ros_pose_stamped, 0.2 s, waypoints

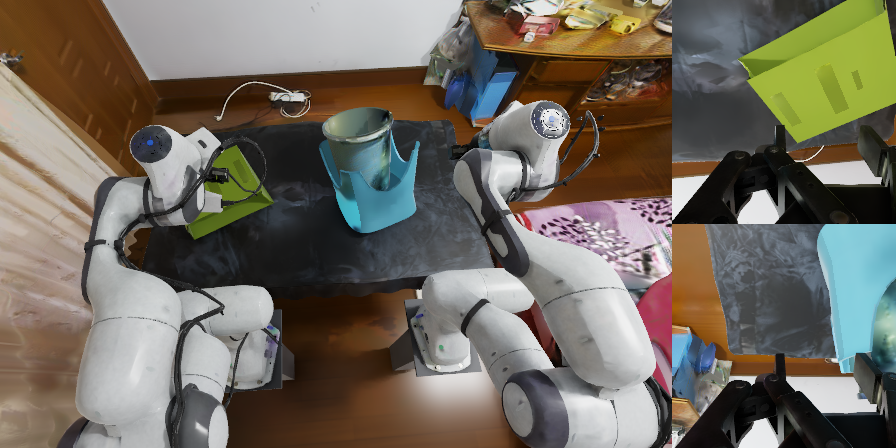R 362 -347 1120, 49 0 -87, -3 100 -1, 56. L 351 346 1093, 42 5 -91, 5 100 8, 59. Camera -197 42 1842, 46 -3 -89, -7 -100 0
right_pose: {position: {x: 0.3619, y: -0.3473, z: 1.1197}, orientation: {x: -0.014, y: 0.968, z: -0.002, w: 0.252}}
right_gripper: {position: 0.0563}
left_pose: {position: {x: 0.3512, y: 0.3462, z: 1.0932}, orientation: {x: 0.035, y: 0.976, z: 0.032, w: 0.215}}
left_gripper: {position: 0.0593}

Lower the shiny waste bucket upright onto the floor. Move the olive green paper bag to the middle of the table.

right_pose: {position: {x: 0.4053, y: -0.3273, z: 1.1176}, orientation: {x: -0.016, y: 0.975, z: -0.002, w: 0.223}}
right_gripper: {position: 0.0557}
left_pose: {position: {x: 0.3721, y: 0.3496, z: 1.0701}, orientation: {x: 0.044, y: 0.977, z: 0.090, w: 0.186}}
left_gripper: {position: 0.0524}
